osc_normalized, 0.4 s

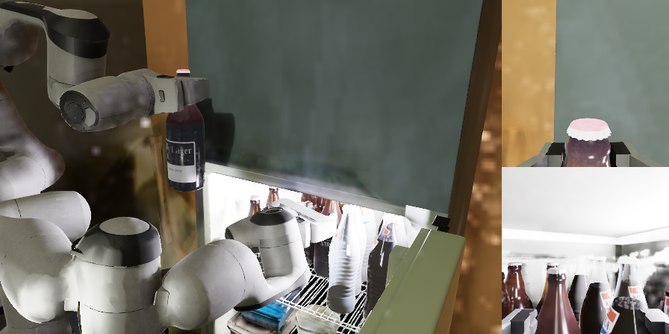R 689 -196 245, 99 15 3, 15 -99 1, 77. L 352 -126 594, 82 57 8, 57 -82 0, 33. Camera 84 -994 684, 43 85 -31, 89 -45 0

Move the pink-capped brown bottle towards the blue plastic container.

[0.090, 0.020, 0.011, 0.023, -0.040, -0.215, -0.99, 0.000, 0.000, 0.000, 0.000, 0.000, 0.000, 1.00]
